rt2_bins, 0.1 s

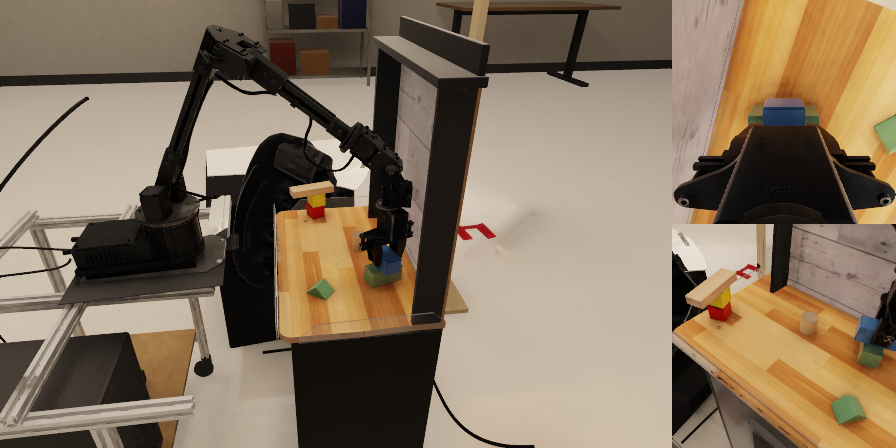R 351 -91 52, 0 0 -100, -96 -29 0, 28. Camera 165 -673 466, 15 85 -50, 99 -17 0

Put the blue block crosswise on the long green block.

0 128 128 128 129 128 129 51
